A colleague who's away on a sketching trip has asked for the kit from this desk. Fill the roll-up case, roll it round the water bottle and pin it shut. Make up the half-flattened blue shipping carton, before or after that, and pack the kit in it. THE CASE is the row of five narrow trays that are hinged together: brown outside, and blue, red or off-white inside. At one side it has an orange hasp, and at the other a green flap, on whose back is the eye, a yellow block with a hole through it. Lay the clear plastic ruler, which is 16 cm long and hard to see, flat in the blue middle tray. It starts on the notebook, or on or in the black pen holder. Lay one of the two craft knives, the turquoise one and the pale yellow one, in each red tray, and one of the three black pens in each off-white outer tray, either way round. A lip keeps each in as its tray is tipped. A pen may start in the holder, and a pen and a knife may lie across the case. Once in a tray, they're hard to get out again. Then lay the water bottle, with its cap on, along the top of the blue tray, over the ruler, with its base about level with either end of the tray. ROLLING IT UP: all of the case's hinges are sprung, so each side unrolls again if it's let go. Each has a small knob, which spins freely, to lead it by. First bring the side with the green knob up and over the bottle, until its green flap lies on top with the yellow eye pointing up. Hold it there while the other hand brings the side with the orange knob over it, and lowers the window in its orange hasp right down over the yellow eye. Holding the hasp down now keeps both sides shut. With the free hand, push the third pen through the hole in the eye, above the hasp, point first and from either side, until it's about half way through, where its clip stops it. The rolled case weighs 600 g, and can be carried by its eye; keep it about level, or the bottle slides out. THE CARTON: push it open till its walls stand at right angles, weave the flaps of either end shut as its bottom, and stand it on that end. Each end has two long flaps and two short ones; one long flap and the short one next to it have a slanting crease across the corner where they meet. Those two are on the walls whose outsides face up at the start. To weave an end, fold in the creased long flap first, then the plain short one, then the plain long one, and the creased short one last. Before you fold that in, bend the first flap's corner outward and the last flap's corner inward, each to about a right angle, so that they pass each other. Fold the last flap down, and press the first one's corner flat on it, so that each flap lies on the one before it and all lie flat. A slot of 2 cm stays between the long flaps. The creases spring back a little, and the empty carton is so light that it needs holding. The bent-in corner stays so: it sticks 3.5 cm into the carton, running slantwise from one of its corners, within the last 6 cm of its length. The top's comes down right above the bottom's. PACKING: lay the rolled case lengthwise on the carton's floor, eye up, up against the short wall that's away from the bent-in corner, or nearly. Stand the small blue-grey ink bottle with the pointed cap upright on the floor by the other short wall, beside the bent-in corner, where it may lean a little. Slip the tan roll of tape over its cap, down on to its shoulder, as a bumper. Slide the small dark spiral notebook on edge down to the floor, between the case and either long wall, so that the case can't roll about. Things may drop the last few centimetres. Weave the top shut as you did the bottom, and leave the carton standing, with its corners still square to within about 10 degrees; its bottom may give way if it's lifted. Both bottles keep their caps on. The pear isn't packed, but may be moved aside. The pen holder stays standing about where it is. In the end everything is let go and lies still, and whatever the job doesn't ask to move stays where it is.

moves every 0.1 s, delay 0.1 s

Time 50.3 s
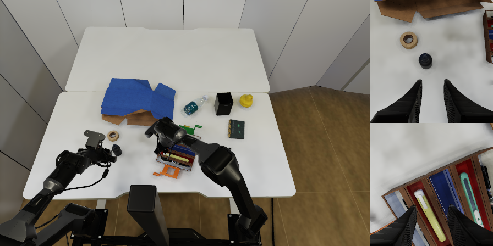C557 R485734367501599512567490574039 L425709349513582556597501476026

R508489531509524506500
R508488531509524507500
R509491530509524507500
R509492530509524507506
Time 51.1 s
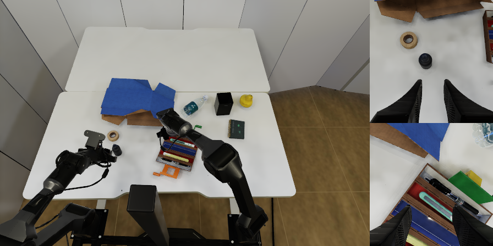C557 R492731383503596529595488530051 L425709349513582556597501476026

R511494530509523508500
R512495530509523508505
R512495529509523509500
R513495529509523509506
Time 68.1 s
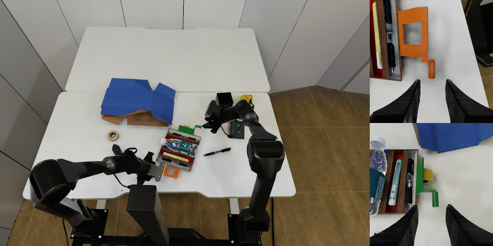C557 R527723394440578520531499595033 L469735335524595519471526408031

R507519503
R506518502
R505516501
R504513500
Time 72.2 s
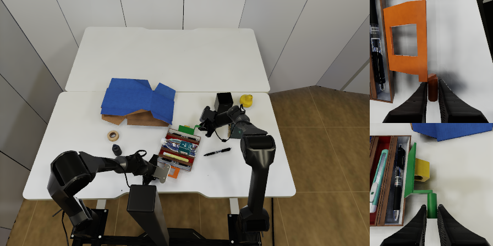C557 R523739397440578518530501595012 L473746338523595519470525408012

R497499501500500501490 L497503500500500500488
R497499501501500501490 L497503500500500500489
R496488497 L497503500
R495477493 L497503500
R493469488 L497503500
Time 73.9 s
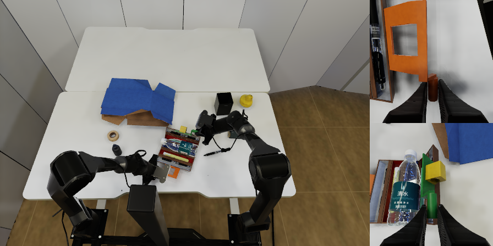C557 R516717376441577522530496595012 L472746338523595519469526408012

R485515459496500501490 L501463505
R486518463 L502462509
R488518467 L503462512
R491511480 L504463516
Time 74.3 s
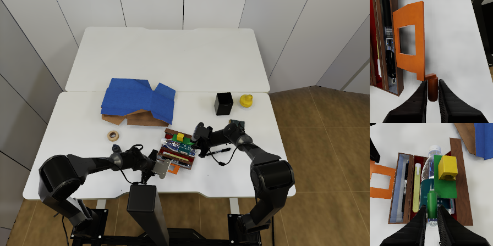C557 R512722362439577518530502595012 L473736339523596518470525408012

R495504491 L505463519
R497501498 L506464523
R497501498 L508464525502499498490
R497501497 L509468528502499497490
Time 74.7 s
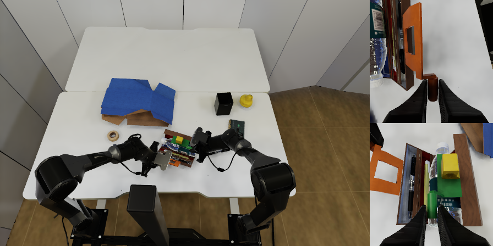C557 R511724359440577519531501595012 L474726344521596517469523408012

R497501497 L510472531502499497490
R497501497 L510477532
R497501497 L510479533
R497501497 L511485535
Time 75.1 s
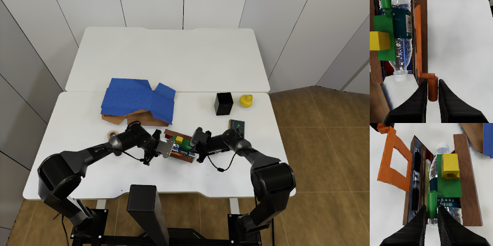C557 R511724359440577519531501595012 L477717353523596519469525408012

R497501497 L511491535
R497501497 L510496534
R497501497 L509499532
R497501497 L509502530
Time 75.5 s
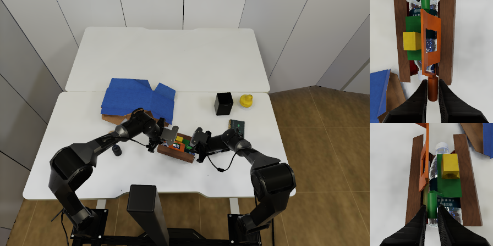C557 R511724359440577520531500595012 L481714365524595520469527409012

R497501497 L509503530
R497501498 L506501520
R497501498 L504506516
R497501498 L504509513
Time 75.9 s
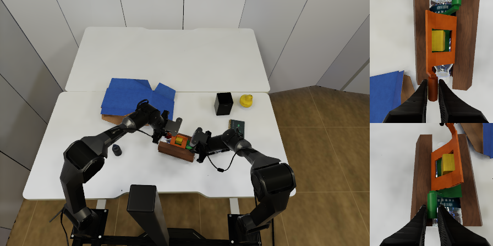C557 R511724359440577520531500595012 L484715375524595521469528409012

R497501498 L504511513
R497501498 L502508508
R497501498 L501508506
R497501498 L501507505
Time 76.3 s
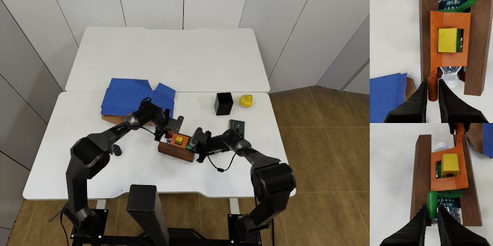C557 R511724359440577520531500595012 L485719378523595520469526409012

R497501498 L501507506
R497501497 L502506506
R497501498 L501505506
R497501498 L501506506
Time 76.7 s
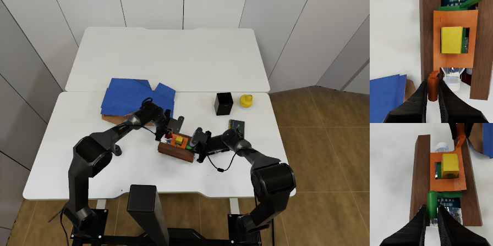C557 R511724359440577520531500595012 L486721380523595519469526409012

R497501498 L501507506
R497501498 L501505504
R497501497 L500503501
R497501497 L500503501
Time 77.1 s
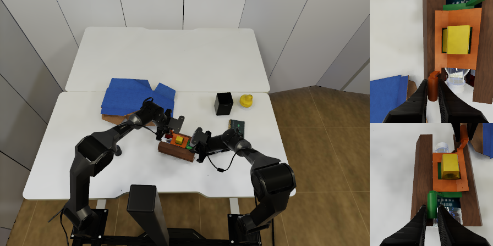C557 R511724360440577520531500595012 L486722381524595520469527409012

R497501497 L500503500
R497501498 L500503500
R497501497 L500503500
R497501497 L500503500
R497501498 L500503500
R497501498 L500503500
R497501497 L499503500
R497501497 L499503500
R497501497 L499503500
R497501497 L499503500
R497501497 L499502499
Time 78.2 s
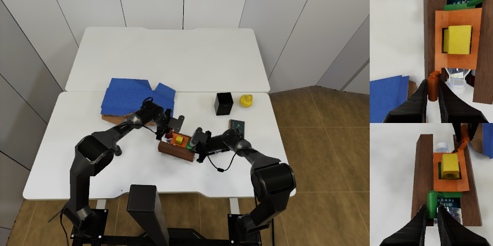C557 R511724360440577520531500595012 L486722382524595520469527409012

R497502497499499500514 L499503499
R497502497499499500513 L499502499
R509491496497502500511 L499502499
R522481495495505501500 L499503499
R525484497490511502500 L499502498
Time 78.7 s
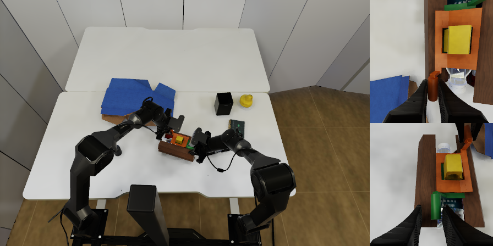C557 R511723359440577519532501595024 L486722382524595520469527409012

R523491500488514502500 L499502498
R519498503486517502500 L499502498
R518500505485518502500 L499503498
R518501505485518502500 L499502497
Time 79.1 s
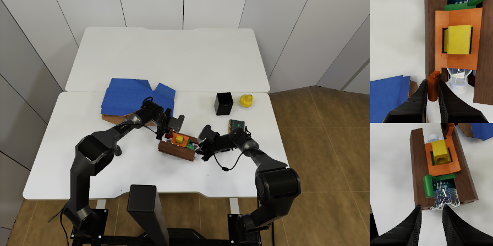C557 R518721358441579518546515588025 L486722382524595520469527409012

R518503505484518502500 L499502497
R519505505484518502500 L499502497
R519506505483519501500 L499502497
R518506505484519501505 L499502497
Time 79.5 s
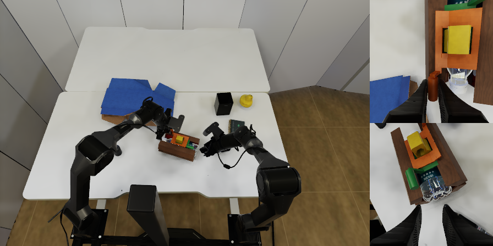C557 R524722360442580517562530572025 L486722382525595520469527409012

R518505505484519502505 L499503497
R518505505484518502500 L499502497
R519505506483518502500 L499502497
R519506505483518502500 L499502497
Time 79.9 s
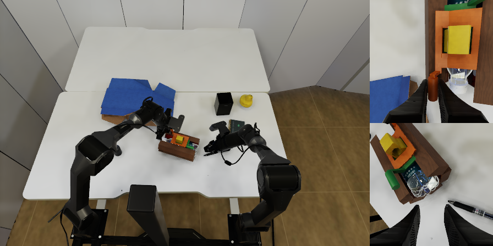C557 R529724361444581515575543551029 L486722382525595520470527409012

R519506505483518502500 L499502497
R518506505484518501500 L499502497
R518505505484518501500 L499502497
R519505504484519501500 L499502497
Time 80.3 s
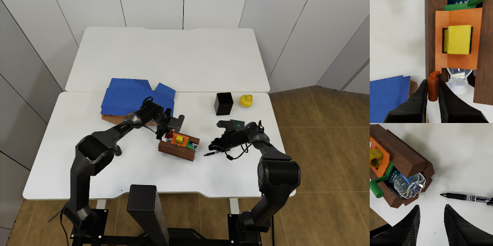C557 R535726362444582512582552526029 L486722382525595520470527409012

R519505504484519502500 L499502497
R519506504483519502505 L499502498
R519506505483518502505 L499502498
R519506504483518502500 L499502498
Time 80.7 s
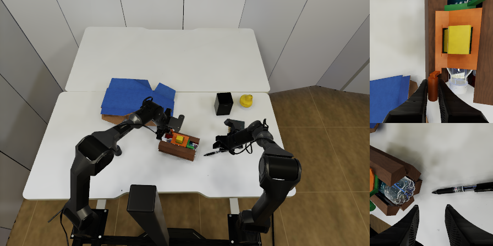C557 R540728364444582510583556498032 L486722382525595520470527408012

R519505504484518501500 L500502498
R519505504484518501500 L499502498
R519505504484518501500 L499502498
R519505504483519502500 L499502498
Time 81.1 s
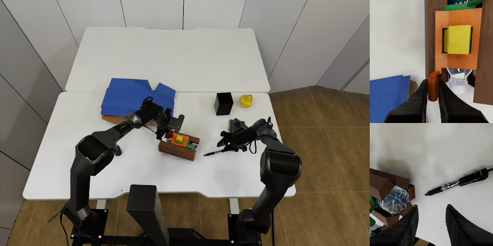C557 R546730365444583507578556471033 L486722382525595520471527408012

R519505504483519502500 L499502498
R519505503483519502500 L499502498
R519505503484518501500 L499502498
R519506503483518501500 L500502498
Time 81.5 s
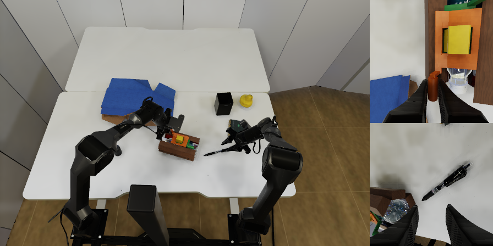C557 R551732367443582505567550446033 L486722382525595520471527408012

R519506503483518501500 L500502498
R520505503483519502500 L499502498
R520505503483519502500 L499501498
R514503501488512501500 L500502498
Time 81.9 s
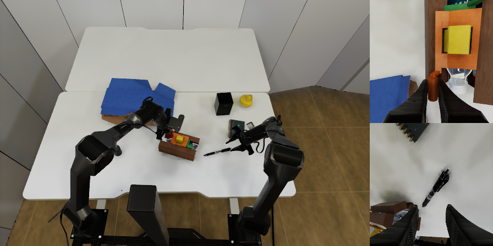C557 R556734368442581503552540425033 L486722382525595520471527408012

R512503501489511501500 L499502498
R512503500490510501500 L500502499
R513503501490511501500 L500502498
R510502500492508500500 L499502498
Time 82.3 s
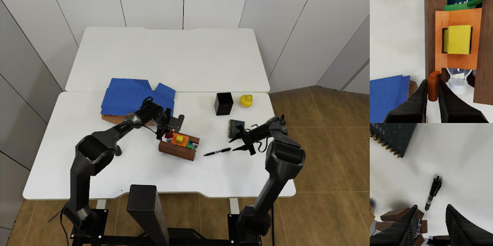C557 R560735369440580502541533415033 L486722382525595520471527408012

R509501500493507500500 L499502499
R509501500492507500500 L499502498
R511502500491508501500 L499502498
R512503500491509501500 L499501498
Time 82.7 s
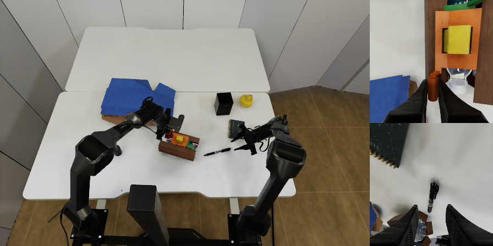C557 R562736370440580502533527409033 L486722382525595520471527408012

R509502499493506501500 L500502498
R506500498495503500500 L499502498
R504499498497501500500 L499501499
R503499498 L500501499
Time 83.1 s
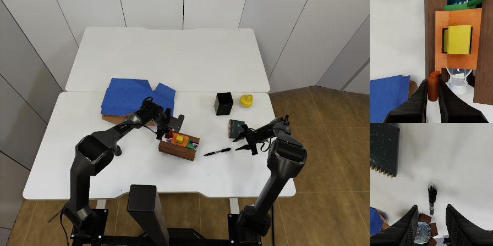C557 R564736370439580502526522406033 L486722382525595520471527408012

R503499498 L500502498
R503499498 L500502499
R503499498
R503499498 L500501499
R502499499 L500501499
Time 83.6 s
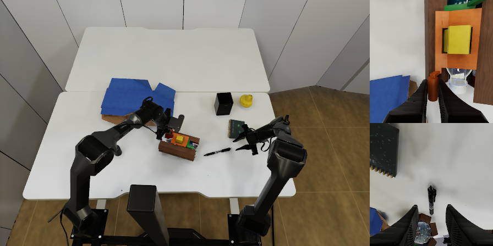C557 R564736370440580501526521406033 L486722382525595520471527408012

L500501499
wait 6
R500499498
hold
R499499498
R499499498
R499499498
R499499498
R499499498
R499499498
R499499498
R499499499
R492509498
R485519499
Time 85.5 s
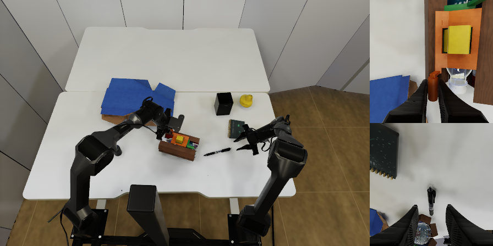C557 R565736370440580501526521406033 L486722382525595520471527408012

R480527499
R479532503
R485529508504501498500
R490524509505502497500
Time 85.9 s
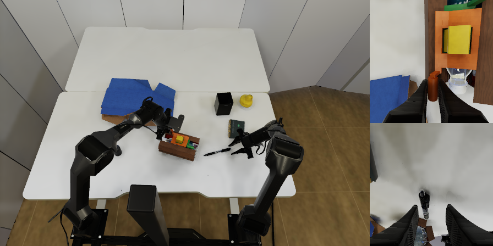C557 R559743367438578496528517405033 L486722382525595520471527408012

R495517509504502497500
R497513508504502497500
R499512507503502497500
R500512507503502497500
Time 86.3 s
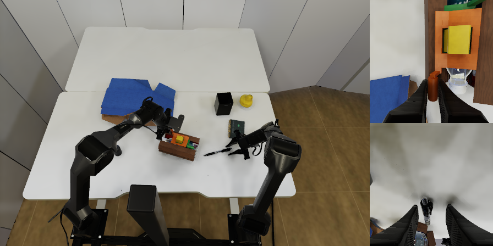C557 R556746368437578497527519406033 L486722382525595520471527408012

R500512507503502497500
R501512507503502497500
R501512506503502496468
R501512506503502496468
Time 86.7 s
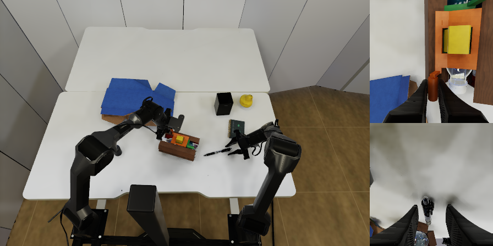C557 R556746368437578497527519406026 L486722382525595520471527408012

R501511507503502496482
R501510507503502496486
R501510507503502496486
R502510507503502496486
R501487506504503496490
R499463506504503496490
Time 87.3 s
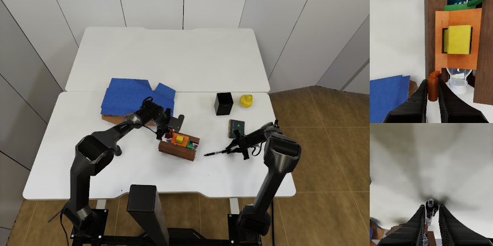C557 R556746368437578497527519406015 L486722382525595520471527408012

R495444504506507495490
R491433501508511495490
R487432497508515495490
R484434494507518497490
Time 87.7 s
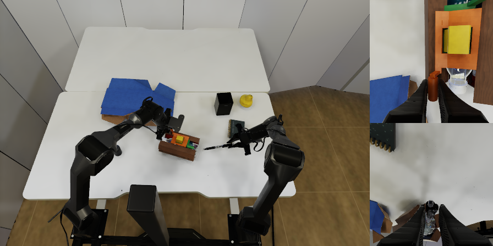C557 R554729368440580505521522405015 L486722382525595520471527408012

R481446492502521499490
R480457491497522502490
R481477491492521504490
R483491492488520505490
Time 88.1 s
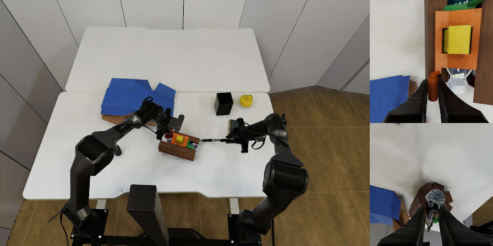C557 R548711364443581515502520402015 L486722382525595520471527408012

R486505494486518504490
R487512495484516504490
R488519496483515504490
R489525496482514504490
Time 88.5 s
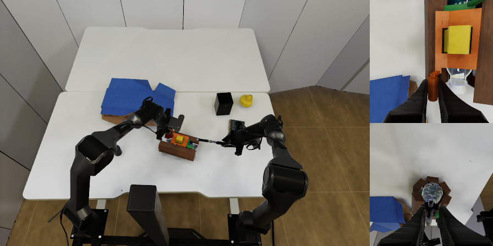C557 R543712360442581510485501401015 L486722382525595520471527408012

R491528497482512503490
R492526498484510502490
R493523500487509501490
R495516502492507500490
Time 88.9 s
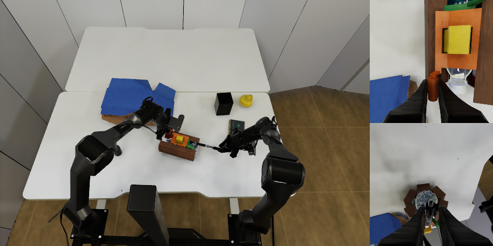C557 R541720357439579499475480405015 L486722382525595520471527408012

R492509505497505500490
R490505507500504500490
R489503508502503500490
R489503510502503499490
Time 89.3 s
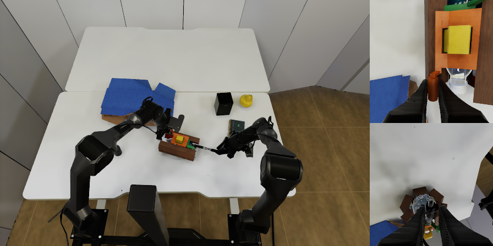C557 R539722356438578495473473408015 L486722382525595520471527408012

R490504511503503499490
R491504512503504499490
R493503513504504499490
R494502513504504499490
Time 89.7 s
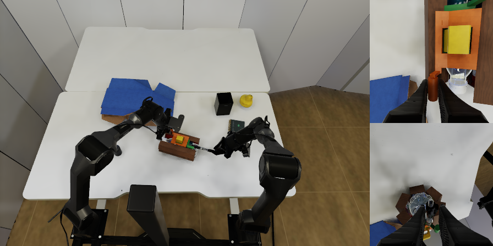C557 R536722356438578494474472408015 L486722382525595520471527408012

R495502513504504499490
R495502513504504499490
R495502513504504499490
R495502513504504499490
R496502511503504499490
R496502511503503499490
R496502511503503499490
R495502511503503499490
R495502511503504499490
R495502510503504499490
R506501508503503499490
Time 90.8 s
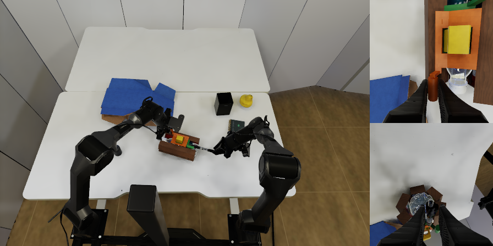C557 R536723356438578494474472408015 L486722382525595520471527408012

R515500506503503499490
R520499506503503500490
R517499505503503499490
R511499503503501499490
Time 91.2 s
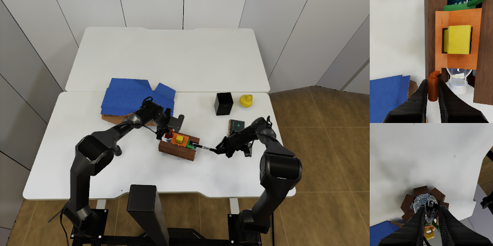C557 R539723357438578496471472408015 L486722382525595520471527408012

R506500503
R505500503
R504500502
R500500503
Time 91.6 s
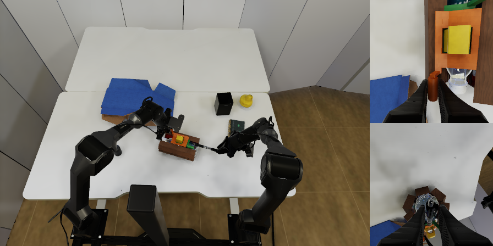C557 R539722357438578496471472408015 L486722382525595520471527408012

R495501504
R496501504
R495501504503501499490
R494501505503502499490
R493501506503502499490
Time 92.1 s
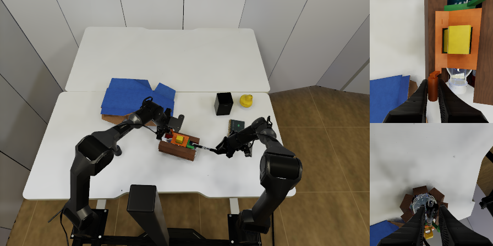C557 R538722356438578495473473408015 L486722382525595520471527408012

R495501506502503499490
R496501506502503499490
R496501507502503499490
R496501507503502499490
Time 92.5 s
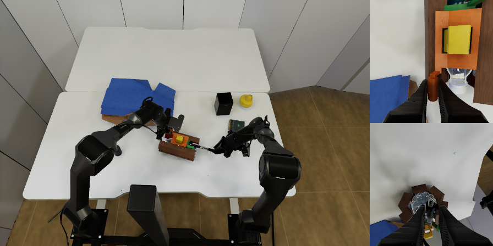C557 R536722357438578495473473408015 L486722382525595520471527408012

R496501507503502499490
R498501507503503499490
R500501507503503499490
R501501507502503499490
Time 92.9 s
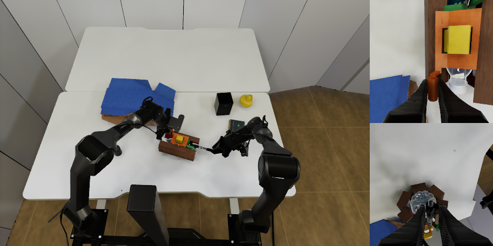C557 R534723357438578495473473408015 L486722382525595520471527408012

R501501506502502499490
R501501506502502499490
R501501506503502499490
R501501506503502499490
R501501506503502499490
R501501506503502499490
R502501506503502499490
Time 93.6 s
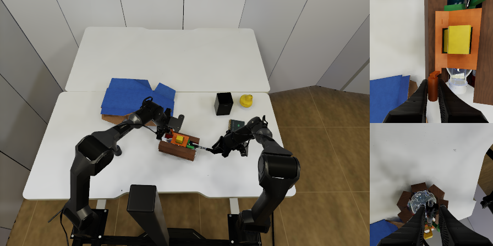C557 R534723357438578495472473408015 L486722382525595520471527408012

R502501505
R501501505
R501501504
R501501504
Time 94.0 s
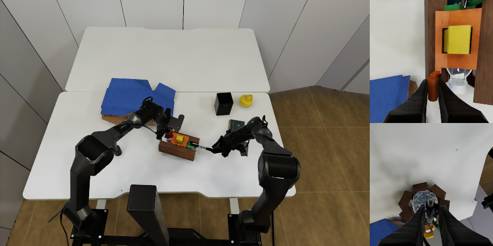C557 R534723358438579497472474408015 L486722382525595520471527408012

R501501503
R501501502
R501500502
R501500502
R501500502
R501501502
R501501502
R501500502
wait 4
R499500502501501501490
R498499503501501503490
R498499502501500503490
